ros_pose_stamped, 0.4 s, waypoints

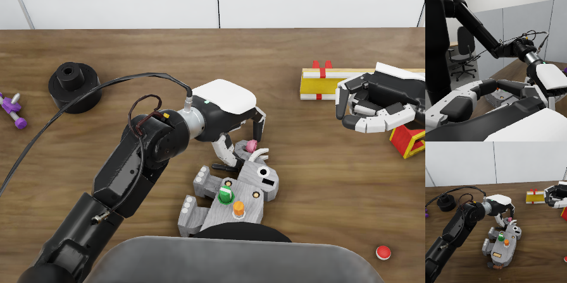R 446 -149 180, -49 87 2, 87 49 -3, 0, tips -5 135 174, -4 152 172, -14 122 115, -33 124 111, -52 127 109. L 492 -13 30, -21 -33 -92, 79 -61 4, 44, tips 10 110 183, 8 173 178, 17 123 114, 36 124 110, 55 127 108. Camera -5 -6 864, 52 5 -85, 0 -100 -6
right_pose: {position: {x: 0.4456, y: -0.1490, z: 0.1802}, orientation: {x: -0.363, y: -0.597, z: -0.351, w: 0.623}}
right_gripper: {position: 0.0000}
right_thumb: {thumb_x: -0.0047, thumb_y: 0.1349, thumb_z: 0.1743}
right_index: {index_x: -0.0039, index_y: 0.1519, index_z: 0.1723}
right_middle: {middle_x: -0.0141, middle_y: 0.1222, middle_z: 0.1147}
right_ring: {ring_x: -0.0333, ring_y: 0.1241, ring_z: 0.1113}
right_little: {little_x: -0.0522, little_y: 0.1274, little_z: 0.1088}
left_pose: {position: {x: 0.4919, y: -0.0129, z: 0.0305}, orientation: {x: 0.882, y: 0.427, z: -0.168, w: 0.104}}
left_gripper: {position: 0.0435}
left_thumb: {thumb_x: 0.0095, thumb_y: 0.1103, thumb_z: 0.1825}
left_index: {index_x: 0.0078, index_y: 0.1729, index_z: 0.1781}
left_middle: {middle_x: 0.0172, middle_y: 0.1234, middle_z: 0.1143}
left_ring: {ring_x: 0.0356, ring_y: 0.1239, ring_z: 0.1103}
left_little: {little_x: 0.0549, little_y: 0.1271, little_z: 0.1075}

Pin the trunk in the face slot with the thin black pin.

right_pose: {position: {x: 0.4456, y: -0.1482, z: 0.1800}, orientation: {x: -0.363, y: -0.598, z: -0.351, w: 0.623}}
right_thumb: {thumb_x: -0.0047, thumb_y: 0.1348, thumb_z: 0.1743}
right_index: {index_x: -0.0039, index_y: 0.1518, index_z: 0.1723}
left_pose: {position: {x: 0.4745, y: -0.0046, z: 0.0279}, orientation: {x: 0.882, y: 0.428, z: -0.173, w: 0.098}}
left_gripper: {position: 0.0269}
left_thumb: {thumb_x: 0.0095, thumb_y: 0.1098, thumb_z: 0.1826}
left_index: {index_x: 0.0078, index_y: 0.1727, index_z: 0.1780}
left_middle: {middle_x: 0.0171, middle_y: 0.1234, middle_z: 0.1143}
